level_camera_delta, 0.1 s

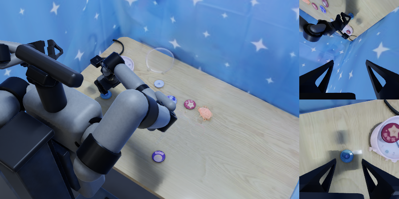R -177 1120 962, -28 92 27, 70 0 71, 70. L -339 836 864, 41 65 65, -90 41 16, 90. Camera 1177, 0 78 62, 100 0 0

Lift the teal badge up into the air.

R499506501500500500501
